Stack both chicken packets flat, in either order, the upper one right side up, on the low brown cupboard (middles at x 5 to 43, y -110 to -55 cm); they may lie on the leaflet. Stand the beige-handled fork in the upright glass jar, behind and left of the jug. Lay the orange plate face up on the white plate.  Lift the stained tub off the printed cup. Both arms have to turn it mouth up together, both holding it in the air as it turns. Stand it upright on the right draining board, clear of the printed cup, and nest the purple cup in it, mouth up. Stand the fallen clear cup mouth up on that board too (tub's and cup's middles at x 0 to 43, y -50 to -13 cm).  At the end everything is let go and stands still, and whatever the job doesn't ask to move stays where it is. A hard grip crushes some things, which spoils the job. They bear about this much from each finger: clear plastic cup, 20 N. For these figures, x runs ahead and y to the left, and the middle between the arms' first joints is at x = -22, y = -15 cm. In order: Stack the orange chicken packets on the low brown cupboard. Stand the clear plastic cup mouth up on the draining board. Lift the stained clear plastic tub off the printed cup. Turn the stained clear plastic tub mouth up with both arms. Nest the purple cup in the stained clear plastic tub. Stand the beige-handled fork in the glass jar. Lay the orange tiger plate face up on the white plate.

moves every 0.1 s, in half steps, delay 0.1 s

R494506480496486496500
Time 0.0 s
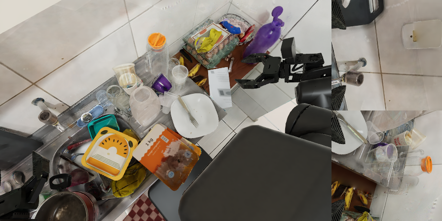C571 R568654346425557533540501592095e622633243 L393621261459527587591500542095e477649178

R487514462492474494500
R481526426482454493500
R476536397475440491500e575440536
R479538383470442498500e571438531
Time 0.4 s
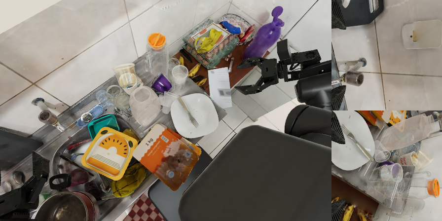C571 R564656335421561509517508598095e627629246 L393621261459527587591500542095e477649178

R484540373463446505500
R484536370455460514500
R481530373450472518500e523472503
R481528373443490522500e521470482
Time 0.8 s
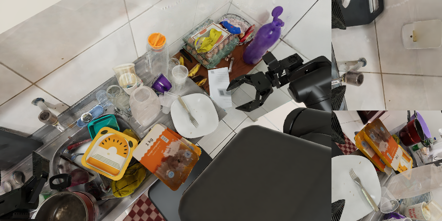C571 R560662309421551466482533593095e636622250 L393621261459527587591500542095e477649178

R488530371438502519500
R484532373429518517500
R478530378425528515500e492482432
R469540392425538510500e490478431
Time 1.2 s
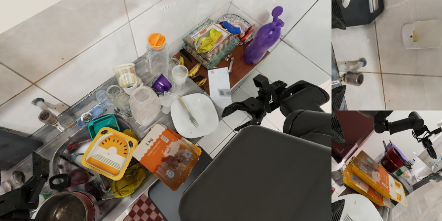C571 R555667285413520454478567571095e636618242 L393621261459527587591500542095e477649178

R471552399425542501500
R452566415428544498500
R437576430429546497500e452512438
R432570449441542497500e456514456
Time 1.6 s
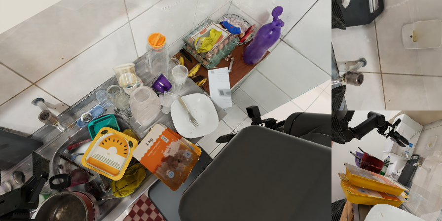C571 R547678268402501478493594533095e630617228 L393621261459527587591500542095e477649178

R439564456449536497500
R452544471466526500500
R463526483479518501500e484506490
R482512496492508500500e504500504
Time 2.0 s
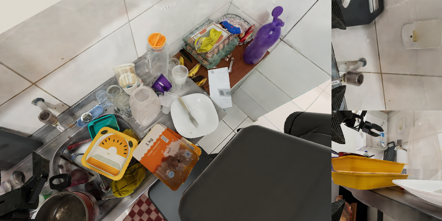C571 R536689261400499501499600503095e622620220 L393621261459527587591500542095e477649178

R497506492
R503502497
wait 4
R483500500
R466500500
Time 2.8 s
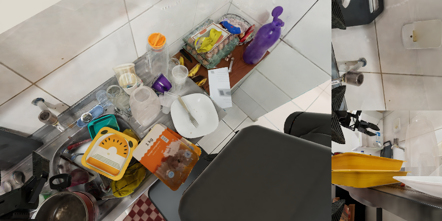C571 R535691260400500502500600501095e622620221 L393621261459527587591500542095e477649178

R449496503
R441496503e504512518
R438494503e508512525
R443496497
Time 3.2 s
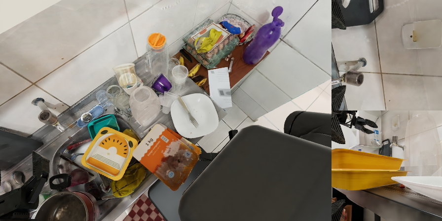C571 R525691260400500503500600501095e621622222 L393621261459527587591500542095e477649178

R450496501
R458494505
R476496501499500501460e508506520
R490496501499500501460e517502520
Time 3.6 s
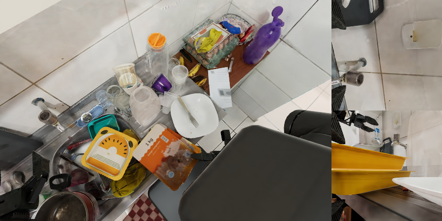C571 R517690260400500503500600501093e620624223 L393621261459527587591500542095e477649178

R500500497500498500460
R499500501500500500460
R496496501500500503460
R499496501500500503460
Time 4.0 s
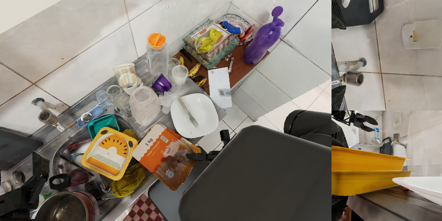C571 R516691260400500502500600500071e622624226 L393621261459527587591500542095e477649178

R499496501501500501460
R497496500501502501460
R497476500
R499456501
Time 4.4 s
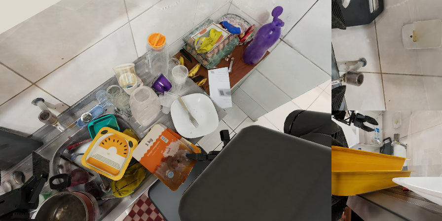C571 R516691260400501502501600501071e622624226 L393621261459527587591500542095e477649178

R499446501e537472511
R496442504500500506490e542474520
R497462497
R497478494
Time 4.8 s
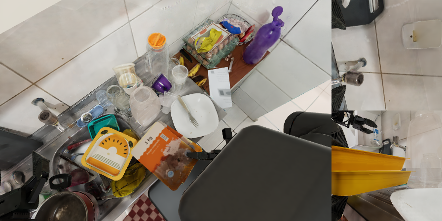C571 R517684261400502502502600501071e627620227 L393621261459527587591500542095e477649178

R497484500
R496484501497502506490
R494484503499502507490
R494484503
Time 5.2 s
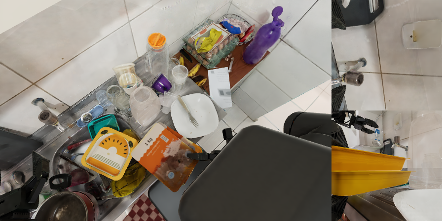C571 R517684260400502502502600500071e628619227 L393621261459527587591500542095e477649178

R497488503
R499492504
R497494503
R497496503
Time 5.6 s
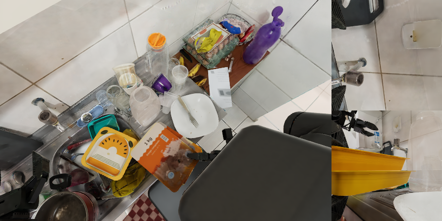C571 R516682260400500502500600500071e628619227 L393621261459527587591500542095e477649178

hold
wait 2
R517496514500502500490
R537492528500506500490
R570488554501510499490e545466529
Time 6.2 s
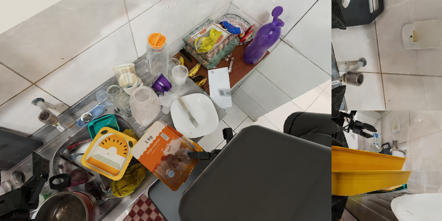C571 R518681262400499504499600500071e629618227 L393621261459527587591500542095e477649178

R592488570500514497490e555456536
R606488581501518496490
R607492580500522494490
R607496585500526494490
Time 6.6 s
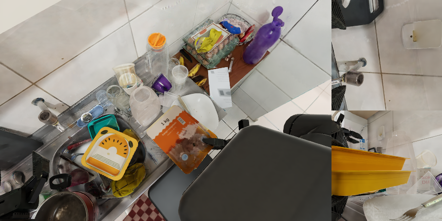C571 R534677277401498516498600500071e636612231 L393621261459527587591500542095e477649178

R606498592500528494490
R603502595499532496490e517476509
R601506597500534497490e513484510
R599514597501534496490
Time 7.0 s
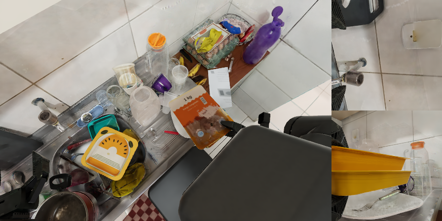C571 R554675296408498538498600500071e639607231 L393621261459527587591500542095e477649178

R596518599500534494490
R596520605501538496490
R594524607503540497490
R590538605501544499490
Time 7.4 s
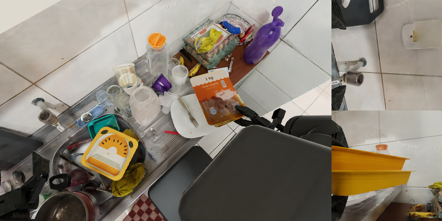C571 R573678316420499560499600500071e638609232 L393621261459527587591500542095e477649178

R586546606500544497490e480544517
R576562602500544497490e474554525
R567574597501542496490
R545590582499540496490
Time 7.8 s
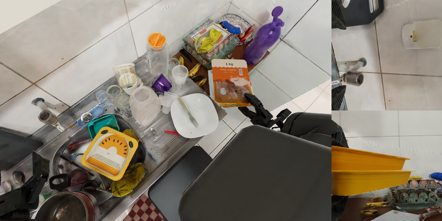C571 R590688336444500583499600500071e633618234 L393621261459527587591500542095e477649178

R535594575496538496490
R514582554496524499490e459556549
R503568540499514499490e471542554
R491550528
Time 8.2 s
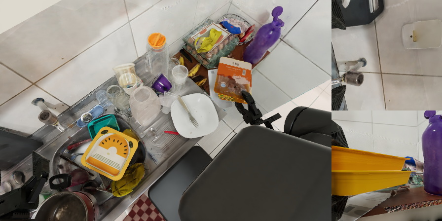C571 R596706347464503593500600497071e623631241 L393621261459527587591500542095e477649178

R487540524
R489534523
R490534521
R491530520e487516544
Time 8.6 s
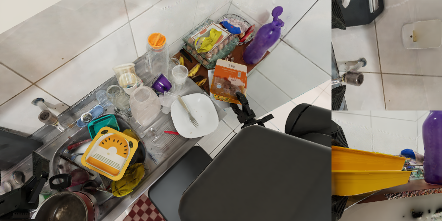C571 R593715350465503594500600497071e618637249 L393621261459527587591500542095e477649178

R493524518e490512541
R499512516501498496514
R501504510499498496514
R504504504499498496512
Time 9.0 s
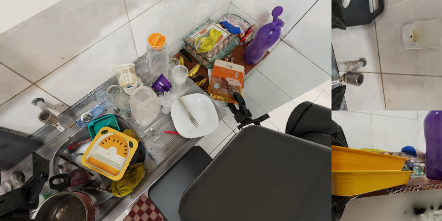C571 R592718352466501594499600498075e615639254 L393621261459527587591500542095e477649178

R507510499496498496505
R508514497496498496500
R508514497494498494500
R508512497496498496500
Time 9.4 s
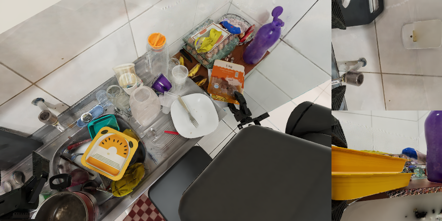C571 R591717353465501594499600499084e615639255 L393621261459527587591500542095e477649178

R507510496
R507508496
R504506499
R504506499
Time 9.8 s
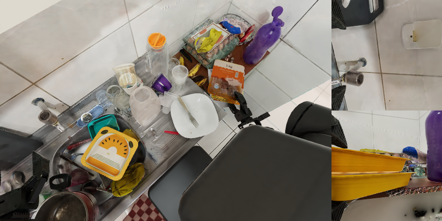C571 R592718353464502593500600498083e616639255 L393621261459527587591500542095e477649178

R504506499
R503506497
R501504499
R501504499
R501504499
R501504499
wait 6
R507506484
R511512469
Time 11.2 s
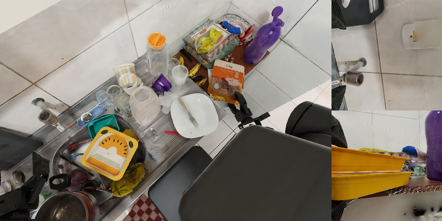C571 R592718353464502593500600498083e616639255 L393621261459527587591500542095e477649178

R521510445499502499505
R522500428499500499505
R522482411499496501505
R527470403497496500500
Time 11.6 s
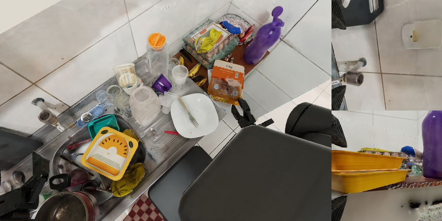C571 R596719342465503593502600497087e618636249 L393621261459527587591500542095e477649178

R500454432492486497500
R469440466486478494500e578420462
R446422500486474491500e582410481
R435422503482472490500
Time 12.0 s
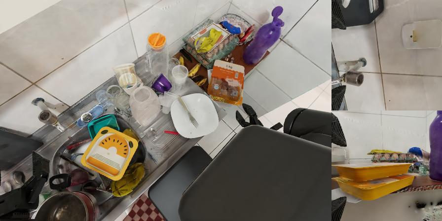C571 R594711332456512589506599489088e629624239 L393621261459527587591500542095e477649178

R425416510480474489500
R421414517480476486500
R405414518477476486500
R395418516477476486500
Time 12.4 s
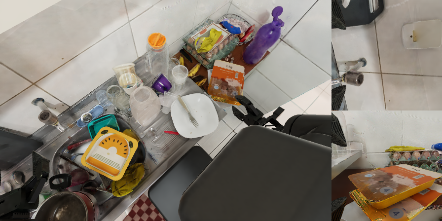C571 R580697335445532577519595474088e641609239 L393621261459527587591500542095e477649178

R383422509476478487495
R378430502475480489495
R369438495475480491495
R364446491473480493500e493538552
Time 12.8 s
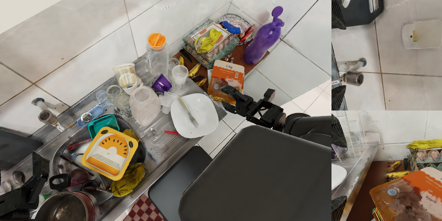C571 R559687336441554560535584459085e646602246 L393621261459527587591500542095e477649178

R359456485472478494500e481560569
R356460482473478493500
R364466482475476489500
R370464482476474490500
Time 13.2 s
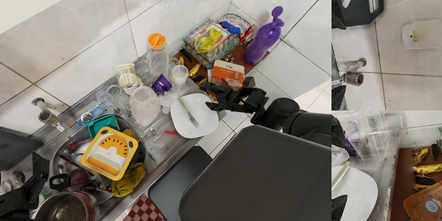C571 R535683330441572536549567445083e643612261 L393621261459527587591500542095e477649178

R390466491480474489500
R405468498485476487500
R424474508489478486495
R433474512490480484495
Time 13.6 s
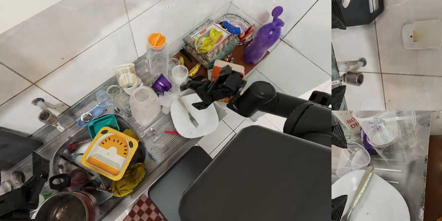C571 R518681326447584513566550443083e631623283 L393621261459527587591500542095e477649178

R443480517492482480495
R443480520490482479500
R449486520490480473500
R450490518492480469500e393490594
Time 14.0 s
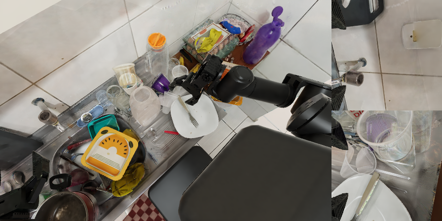C571 R511681327464593497580529448079e615626300 L393621261459527587591500542095e477649178

R458492514496480467500e401460601
R469490520499480467500
R479486524503486475500
R484482527507490482500e449428568
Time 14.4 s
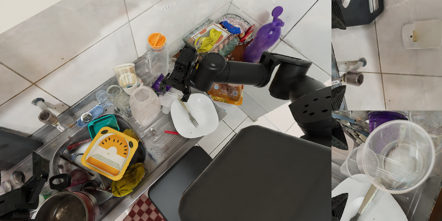C571 R506683327489598487591505458078e598620317 L393621261459527587591500542095e477649178

R490484516506494492500e473454538
R493486516
R494494506
R494498500
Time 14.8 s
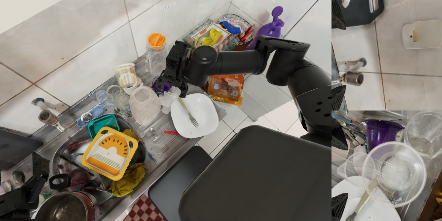C571 R505681330496599489592500461078e592612325 L393621261459527587591500542095e477649178

R493498501
R493496501
R496498499
hold
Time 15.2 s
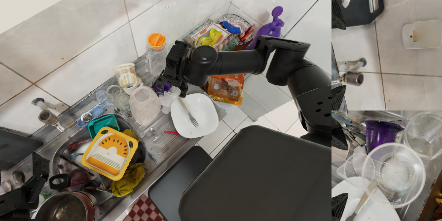C571 R504681330495599489592500461078e592612325 L393621261459527587591500542095e477649178

hold
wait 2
R499516499501498499500
R499534496504496499500
R499544493
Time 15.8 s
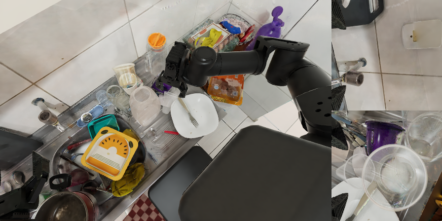C571 R504682330495599491592501462078e592612325 L393621261459527587591500542095e477649178

R503548492e493492507
R503548494e493488510
R506540503
R503534503
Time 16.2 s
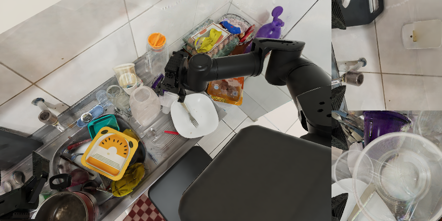C571 R503692328495599491593501463078e590612325 L393621261459527587591500542095e477649178

R500532497
R501520496500500497495e493496504
R503508497501500499495e496492507
R500498503503500500490
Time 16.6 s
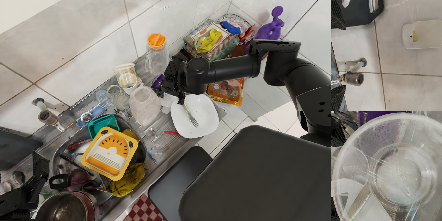C571 R503697328496600491593500463077e589613325 L393621261459527587591500542095e477649178

R503498506500502500490
R503500503500502500490
R501500504500500500490
R501500501500500500490
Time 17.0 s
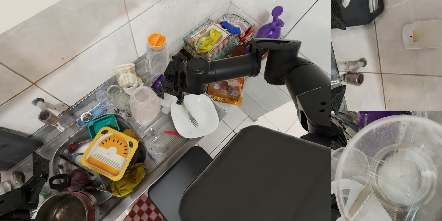C571 R503696328496600492593501463066e589612325 L393621261459527587591500542095e477649178

R501500501500500500490
R501500501500500500495
R501500501500500500495
R499478499500500500495
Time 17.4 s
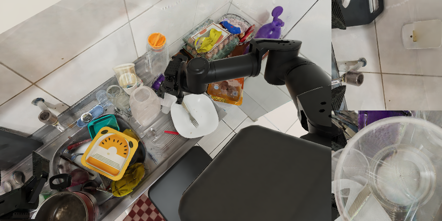C571 R503696328496600492593501463064e589612325 L393621261459527587591500542095e477649178

R497456497500500500505
R493446499
R492450500
R494472500e496478513
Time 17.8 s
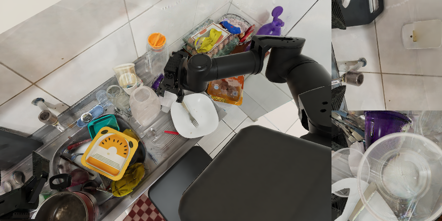C571 R503689327496600492593500463064e590610326 L393621261459527587591500542095e477649178

R497488500e496482510
R500496503
hold
hold
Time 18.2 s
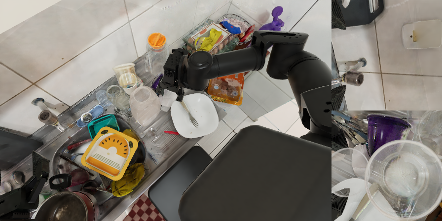C571 R503686328496600492593501463064e590607328 L393621261459527587591500542095e477649178

hold
R508496497508490503500
R517492497516478507500
R531486486530460513500
R540480478540446517500
